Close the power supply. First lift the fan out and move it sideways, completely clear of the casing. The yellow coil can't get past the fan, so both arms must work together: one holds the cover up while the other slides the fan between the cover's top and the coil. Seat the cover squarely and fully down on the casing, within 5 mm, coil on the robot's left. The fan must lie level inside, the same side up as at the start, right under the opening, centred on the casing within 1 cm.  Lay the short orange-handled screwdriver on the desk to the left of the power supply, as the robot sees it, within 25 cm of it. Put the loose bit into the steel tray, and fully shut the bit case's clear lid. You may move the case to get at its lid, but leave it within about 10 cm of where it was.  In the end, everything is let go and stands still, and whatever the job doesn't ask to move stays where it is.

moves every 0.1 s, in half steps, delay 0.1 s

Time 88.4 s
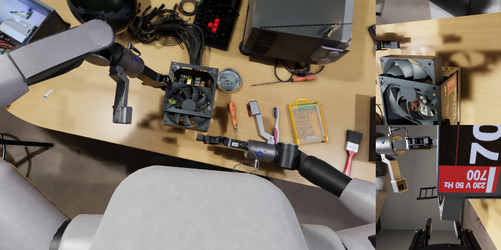C578 R502684279402500519500600501038e615637221 L480684318549587495414549515012e391594275

R488490503500506498500
R477482506500510498500
R470474501500510502500
R468476503500512502500
R479484510498508502500
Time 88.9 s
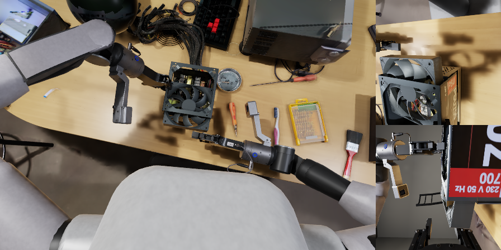C578 R498681280404501526501600501038e615638220 L480684318549587495414549515012e391594275

R489492515498506502500
R496498519
R498500518500504500500
R500502518
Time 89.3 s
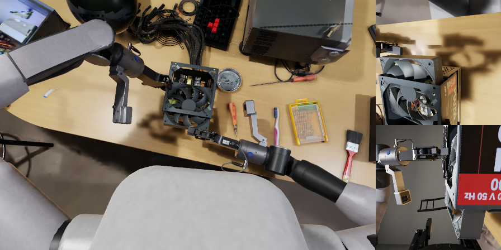C578 R495679283405500530500600500038e614639220 L480684318549587495414549515012e391594275

R500502516500504500500
R499500514
R499502512
R499502514500502500500
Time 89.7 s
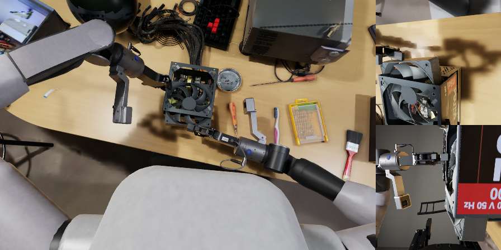C578 R495679286405500532500600500038e613640220 L480684318549587495414549515012e391594275

R499502512
R499500512500504500500
R499500512
R499500510
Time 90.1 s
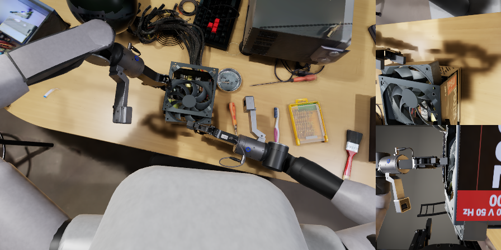C578 R495679288406500534500600500038e613641221 L480684318549587495414549515012e391594275

R499500510
R501502510502502498500
R501502510
R499500508
